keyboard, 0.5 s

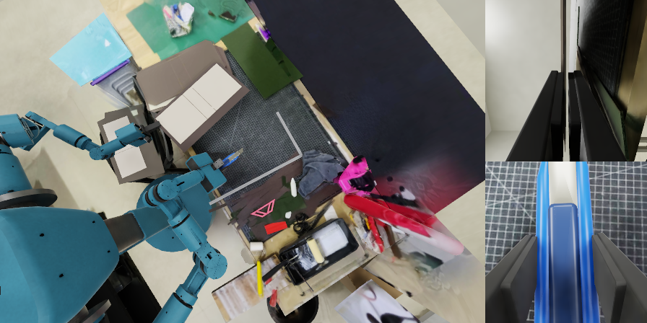R -89 786 75, 43 84 32, 60 0 -80, 31. L -390 818 262, 89 1 46, 0 100 -3, 2. Camera 878, 0 99 11, 100 0 0

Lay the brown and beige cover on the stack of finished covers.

R> a11 f16 w22 q13 x17 L> a85 f1 w115 e6 x2
